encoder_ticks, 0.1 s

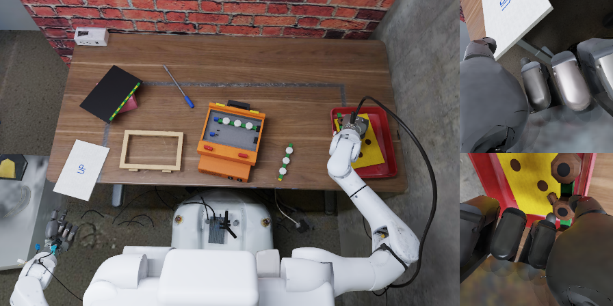R joints -51 -72 -21 -119 -42 -56 42, 528 -477 122, 5 -12 -99, -73 67 -12, 25, tips -19 -139 246, -17 -173 247, -3 -137 150, 18 -140 143, 34 -152 127. L joints 110 14 -57 -107 -92 53 25, 204 607 41, 99 -10 -8, -9 -3 -100, 40, tips -48 142 239, -48 191 239, -19 146 142, 0 150 132, 19 159 122. Camera 29 -29 1306, 32 0 -95, 3 -100 1
1464,1226,1806,696,1567,1413,2525,25,-19,-139,246,-17,-173,247,-3,-137,150,18,-140,143,34,-152,127,3299,2209,1402,831,1004,2647,2336,40,-48,142,239,-48,191,239,-19,146,142,0,150,132,19,159,122

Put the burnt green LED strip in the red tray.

1464,1223,1826,739,1596,1436,2524,12,-19,-138,247,-17,-173,247,-3,-137,150,18,-140,143,34,-152,127,3299,2209,1402,831,1004,2647,2336,39,-48,142,239,-48,191,239,-19,146,142,0,150,132,19,159,122
